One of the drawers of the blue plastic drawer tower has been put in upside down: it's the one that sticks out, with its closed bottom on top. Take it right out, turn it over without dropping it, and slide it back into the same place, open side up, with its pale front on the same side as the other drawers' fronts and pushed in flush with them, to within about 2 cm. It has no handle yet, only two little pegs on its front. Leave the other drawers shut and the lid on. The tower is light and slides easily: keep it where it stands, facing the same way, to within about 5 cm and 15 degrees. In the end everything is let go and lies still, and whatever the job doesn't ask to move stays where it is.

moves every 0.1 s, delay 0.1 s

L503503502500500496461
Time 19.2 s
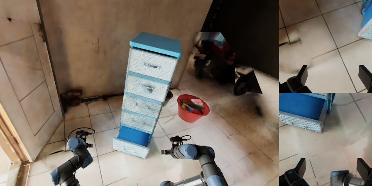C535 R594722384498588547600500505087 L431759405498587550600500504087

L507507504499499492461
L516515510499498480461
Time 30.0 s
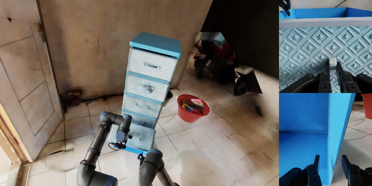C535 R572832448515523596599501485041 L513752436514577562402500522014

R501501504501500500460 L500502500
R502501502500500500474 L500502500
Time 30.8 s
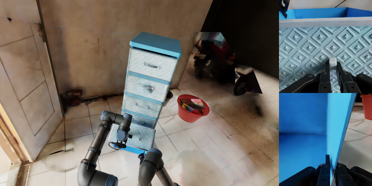C535 R573832449516522596599501484006 L513752436513578561402499522014

L501502500
L501502500
R497499499499498500493 L499500498500499499490
R495498499499497500493 L497499495499498499490
R487493496498493499493 L490495488498494499490
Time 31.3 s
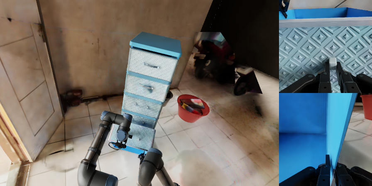C535 R572832449515522596599501485006 L513752435513578561402500521014

R482489495498491499493 L484491482497492499490
R475482492497488499493 L477486475497488498490
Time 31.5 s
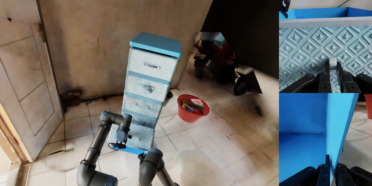C535 R570831448511523597599500489006 L511751433511579561402501518014

R472479492497486499493 L475484471497486498490
R467473491497483497493 L470480463497482497490
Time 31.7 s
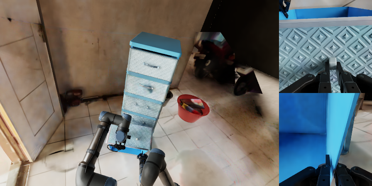C535 R566828447504525597600499496006 L507748429508579560401502510014

R464469492497480496493 L468478459497480496490
R461462494499477494493 L466475452498478493490
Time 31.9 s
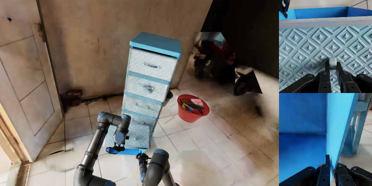C535 R560824445494527596600497507006 L502744422503580559400504499014

R461458497500476493493 L466475450499477492490
R463453504502475491493 L469478448502475490490
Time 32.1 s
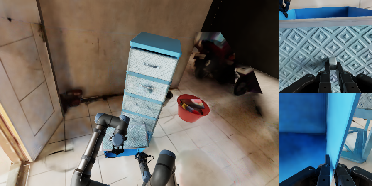C535 R553817444481529594597493521007 L496740413498581559401508485014

R466451509503475490493 L473481450504475490490
R471452518506475488493 L480489455506475488490
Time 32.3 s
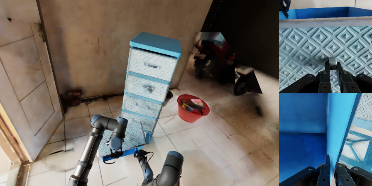C535 R547809445469529590592487536007 L491735404493580559406514470014

R473453522507476487493 L484494460506477486490
R477455529509477485493 L489503467507477484490
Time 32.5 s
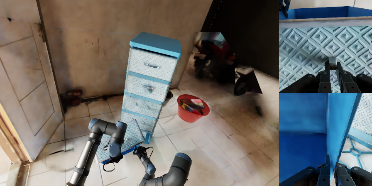C535 R542801448457529586584478549006 L487733396490579561413522456014

R480455530509478484493 L493507471508478483490
R483456532510479483493 L498514476510479482490
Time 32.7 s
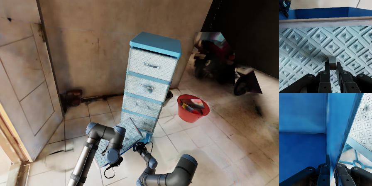C535 R537794453448529580574468559007 L485734390489577563423533446014

R484456530510480482493 L501517479510480481490
R485458527510481481493 L505522481510482480490
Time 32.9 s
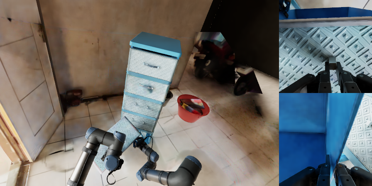C535 R534786458441530575562456566007 L485736385488574566435544439014

R485458523510482481493 L507524482510483480490
R485459518511483480493 L510526482511484480490
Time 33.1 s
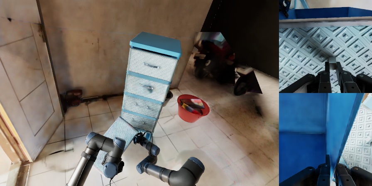C535 R532779463437533570548446569007 L486740382489571570448556435014

R484460514511484480493 L512527482511485479490
R483462509511485479493 L514528483511486478490
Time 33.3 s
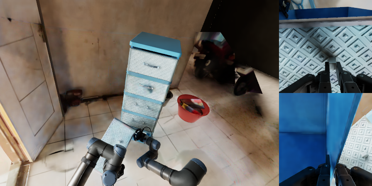C535 R529772467434537566533436569007 L487745378491567573462566435014

R482464505510486479493 L515529484511487478490
R481467501510487479493 L516530485510487478490
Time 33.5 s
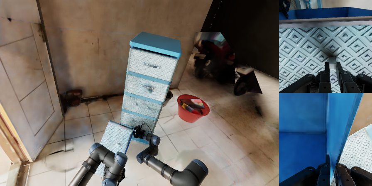C535 R526766469434541562518428567007 L490750375493563577477574437014

R478470498510487478493 L516530486510488477490
R476474496509488477493 L516530488509489476490
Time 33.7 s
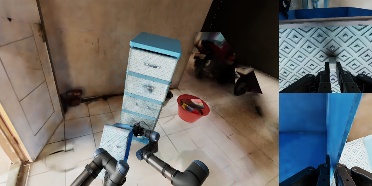C535 R523761469435546560503422563006 L493755372495559581492580441014

R474476495509489476493 L516530489509489475490
R472483493507490474493 L516530491507490474490
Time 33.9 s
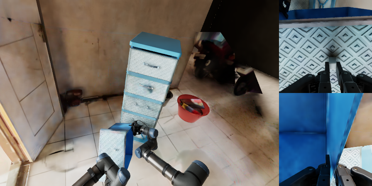C535 R519756469438552559487419558006 L496761370498554584508584446014

R471488492506490474493 L515530493507491473490
R471498494505491473493 L515529496505492472490
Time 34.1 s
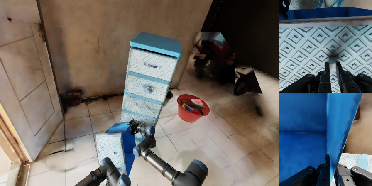C535 R515753468444559558470420552006 L499766368501551586525583451014

R471506495504492473493 L515529498504493472490
R473518498502493472493 L517531501502493472490
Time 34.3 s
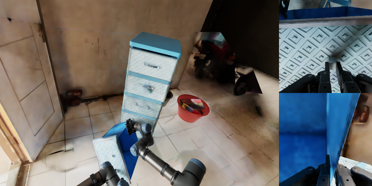C535 R510753467451566558455425548007 L501772367505547588541579455014

R475525499501494472493 L518532502502494472490
R478538502499494472493 L521536506500494471490
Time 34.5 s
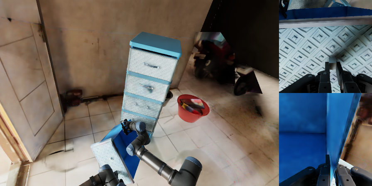C535 R506756467461572557440433544006 L504778367510544589556571458014

R481545505498495472493 L521537508499495471490
R485557509497495472493 L524540512498495472490
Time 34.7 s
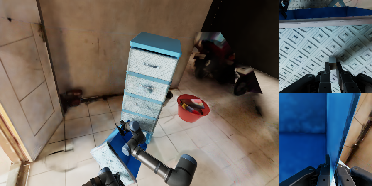C535 R502763467473578557428445542006 L508784368515542590569560460014

R487563511496494473493 L525541514497495473490
R490568513496493475493 L526541517497494475490
